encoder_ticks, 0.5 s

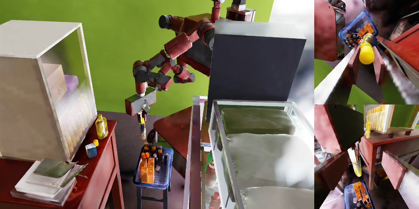R joints 102 -116 -108 -110 -4 53 -17, 460 18 808, 88 43 -22, 44 -90 -1, 55. L joints -37 103 72 -69 8 -58 53, 542 109 729, 0 0 -100, 98 21 0, 19. Camera 1019 955 1481, -46 -69 -56, -83 56 0
3207,726,818,797,2003,2653,1852,55,1629,3218,2870,1267,2138,1393,2651,19

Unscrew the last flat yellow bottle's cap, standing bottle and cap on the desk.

3207,726,818,797,2003,2653,1852,54,1589,3235,2758,1411,2191,1201,2968,0
